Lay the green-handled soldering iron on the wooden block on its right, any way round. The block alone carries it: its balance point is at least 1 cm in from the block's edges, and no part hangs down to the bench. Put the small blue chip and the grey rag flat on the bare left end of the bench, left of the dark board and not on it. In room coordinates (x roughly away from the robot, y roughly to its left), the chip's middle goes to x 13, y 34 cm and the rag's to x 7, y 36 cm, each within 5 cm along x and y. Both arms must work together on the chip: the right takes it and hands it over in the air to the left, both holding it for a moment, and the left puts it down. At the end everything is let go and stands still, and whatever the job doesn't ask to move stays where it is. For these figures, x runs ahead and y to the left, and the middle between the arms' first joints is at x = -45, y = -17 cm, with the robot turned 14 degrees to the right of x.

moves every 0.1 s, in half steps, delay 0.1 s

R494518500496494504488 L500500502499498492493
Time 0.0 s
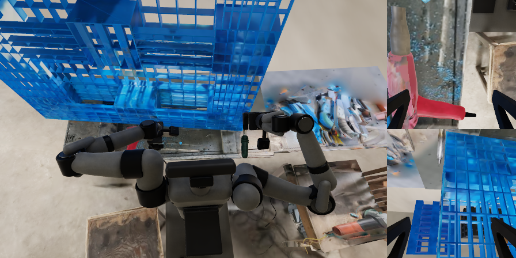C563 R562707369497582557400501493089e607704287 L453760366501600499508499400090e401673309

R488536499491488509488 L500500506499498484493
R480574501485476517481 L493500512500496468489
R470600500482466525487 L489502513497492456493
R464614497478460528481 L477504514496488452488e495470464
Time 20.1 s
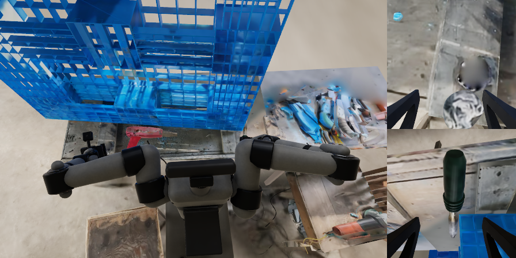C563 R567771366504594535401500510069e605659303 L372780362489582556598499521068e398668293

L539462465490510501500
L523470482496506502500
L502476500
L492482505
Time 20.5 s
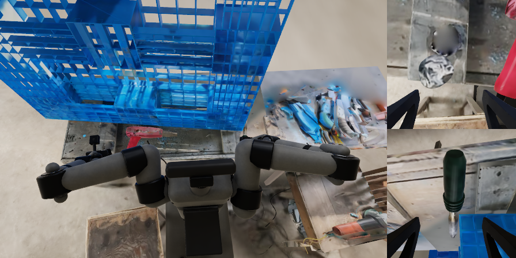C563 R567771366504594535401500510069e605659303 L382776353496587549599497514069e400660288

L487484511506500504500
L489484511506500504500
L487484511504498504500
L489484515506498504500
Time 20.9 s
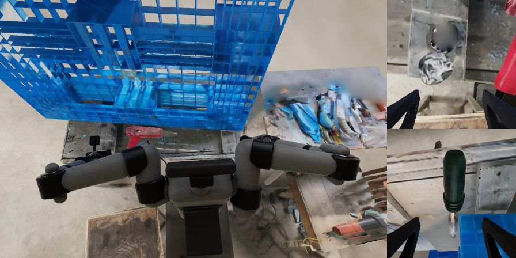C563 R567771366504594535401500510069e605659303 L382776353496587548599498513069e401660288

L493488512
L493492508
L496494506
L498496504
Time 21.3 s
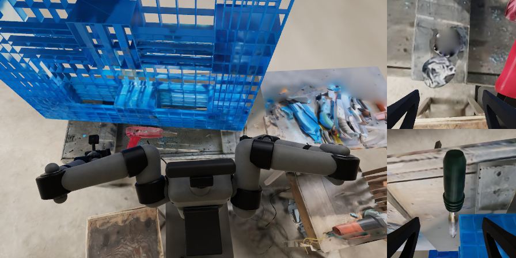C563 R567771366504594535401500510069e605660303 L381774354494587550599498514069e401659288

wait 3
R497514508 L493514510
R497530514 L485526517
R492556525 L476550524
R491570537 L474566526
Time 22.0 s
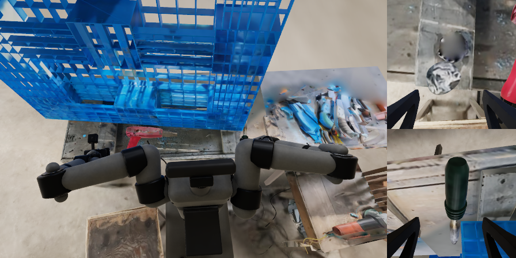C563 R568776366504594533401500510069e606663305 L378777356493586550599500514069e400662289

R491566537 L487564519
R490558527 L501554512
R494548526 L506538506
R496544524 L504528504
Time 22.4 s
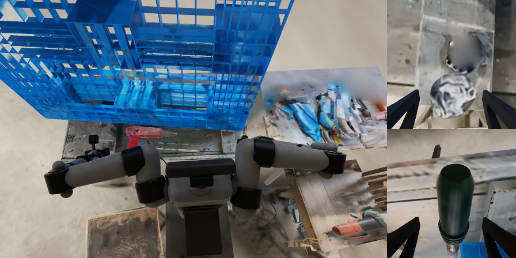C563 R568789371504594533400501510069e607676312 L375787360492586550599500515069e397672294

R495532520 L502514502
R495522516 L498506502
R497508514 L498504502
R497500512
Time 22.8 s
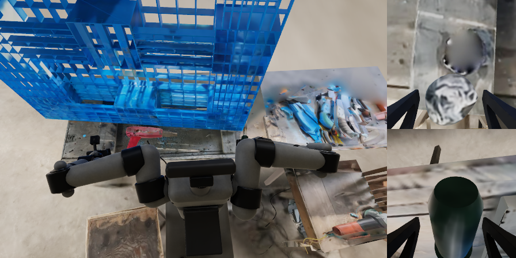C563 R568796373504595532400501510069e607682314 L375789360493586550599500515069e397674295

R497496510
R497496510
R499496510
R499496508
